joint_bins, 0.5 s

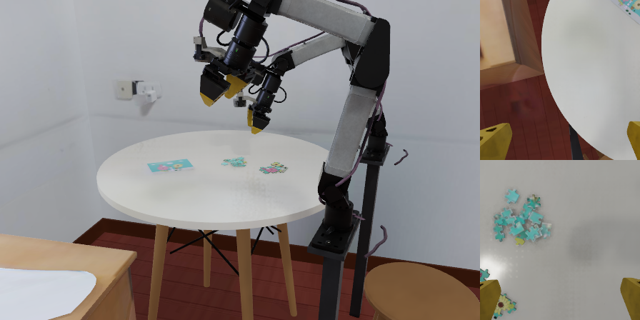R joints 30 111 89 -45 -1 -2, 396 -81 109, 33 21 -92, 53 -85 0, 94. L joints 13 78 98 -82 5 10, 282 359 301, 46 2 -89, 3 -100 0, 94. Camera -147 1131 472, 41 -84 -35, -90 -44 0

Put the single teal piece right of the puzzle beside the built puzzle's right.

141 137 123 141 130 130 255 128 128 128 128 128 128 255
